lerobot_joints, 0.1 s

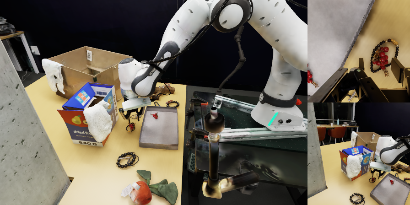R joints 6 53 -1 -93 0 144 62, 664 62 57, -3 0 -100, 84 54 -3, 48. Camera 404 752 683, 17 -80 -57, -98 -21 0
{"j1.pos": 5.9, "j2.pos": 53.1, "j3.pos": -0.9, "j4.pos": -92.6, "j5.pos": 0.2, "j6.pos": 144.3, "j7.pos": 62.2, "grip.pos": 54}

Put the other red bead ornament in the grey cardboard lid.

{"j1.pos": 6.0, "j2.pos": 57.5, "j3.pos": -0.9, "j4.pos": -88.2, "j5.pos": 0.3, "j6.pos": 145.6, "j7.pos": 62.3, "grip.pos": 54}
